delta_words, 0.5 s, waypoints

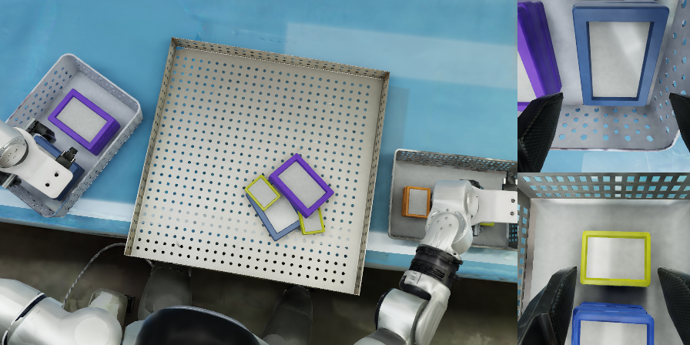R 376 938 119, 53 85 4, -6 9 -99, 60. L -371 885 192, -11 99 9, -60 0 -80, 78. Camera 966, 0 98 19, 100 0 0

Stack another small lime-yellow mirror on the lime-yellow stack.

R left 1 away 1 tipaway 0 open 7 L right 0 tipaway 0
